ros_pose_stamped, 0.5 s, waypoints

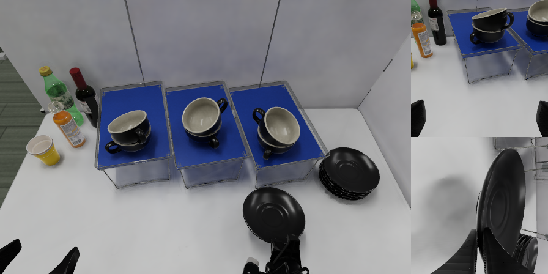R 170 -149 116, 79 -3 -61, 60 -18 78, 4. L 115 281 272, 89 -13 -44, -13 -99 4, 101. Camera 1 8 732, 61 0 -79, 0 -100 0
right_pose: {position: {x: 0.1697, y: -0.1487, z: 0.1165}, orientation: {x: 0.692, y: 0.572, z: 0.330, w: 0.293}}
right_gripper: {position: 0.0042}
left_pose: {position: {x: 0.1149, y: 0.2808, z: 0.2716}, orientation: {x: 0.847, y: -0.042, z: 0.528, w: 0.051}}
left_gripper: {position: 0.1012}

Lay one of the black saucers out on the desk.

right_pose: {position: {x: 0.1899, y: -0.0739, z: 0.0779}, orientation: {x: 0.646, y: 0.629, z: 0.317, w: 0.295}}
right_gripper: {position: 0.0000}
left_pose: {position: {x: 0.1149, y: 0.2807, z: 0.2716}, orientation: {x: 0.847, y: -0.042, z: 0.528, w: 0.051}}
